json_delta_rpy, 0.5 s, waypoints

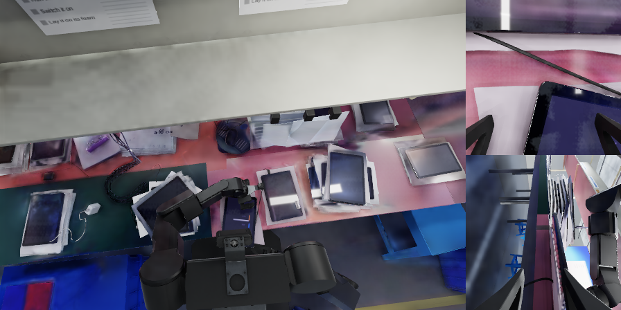R 62 -88 -14, 38 92 0, 0 0 100, 37. L 310 -90 26, -17 -37 -91, -98 -8 21, 97. Camera 65 -3 1262, 37 -2 -93, -8 -100 -1

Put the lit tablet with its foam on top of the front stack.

{"right": {"position": {"x": 24.6, "y": -5.2, "z": 0.7}, "rotation": {"roll": 0.0, "pitch": -0.5, "yaw": -1.0}, "grip": 0.38}, "left": {"position": {"x": -2.9, "y": 0.1, "z": -4.8}, "rotation": {"roll": 0.4, "pitch": 0.7, "yaw": -0.3}}}
